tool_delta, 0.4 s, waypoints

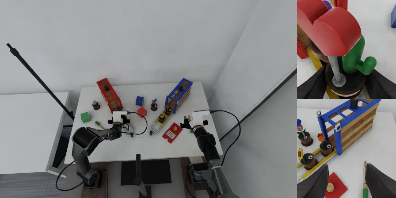R 217 805 412, -10 56 82, 99 0 12, 45. L -214 989 519, -2 58 81, 100 -1 3, 45. Camera 1032, -2 83 56, 100 2 0

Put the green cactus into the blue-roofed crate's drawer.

R500500500500500500501 L448553427499499500497
